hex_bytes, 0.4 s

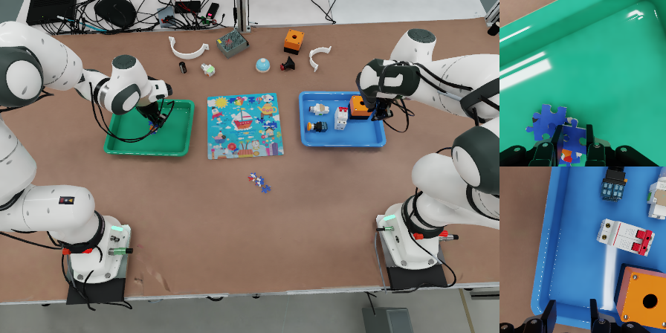R 433 924 621, 0 100 0, -18 0 98, 36. L -390 1050 668, 0 100 0, 89 0 -45, 25. Camera 1076, -1 91 41, 100 1 0

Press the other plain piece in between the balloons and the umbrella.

800800800800800800985A30A446777FB806A29D57
